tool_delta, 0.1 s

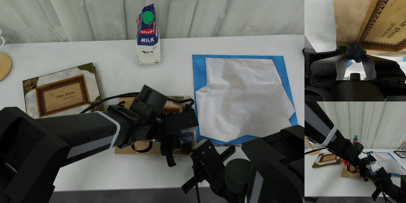R 93 665 172, -52 48 70, -80 0 -60, 0. L 65 650 205, 62 78 7, -18 6 98, 26. Camera 702, -2 90 44, 100 2 0

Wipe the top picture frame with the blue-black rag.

R514503499499506501500 L497497491501502499474
